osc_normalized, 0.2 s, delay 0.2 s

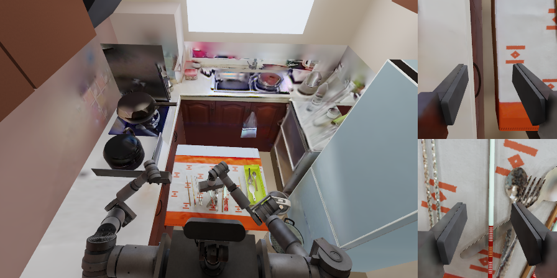R 488 29 65, 19 6 -98, 29 -96 0, 36. L 473 333 153, 18 1 -98, 0 -100 -1, 36. Camera -110 5 1261, 66 3 -75, 5 -100 0

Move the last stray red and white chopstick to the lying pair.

[0.002, -0.011, -0.044, 0.004, -0.001, -0.003, 0.66, 0.000, 0.000, 0.000, 0.000, 0.000, 0.000, 0.09]
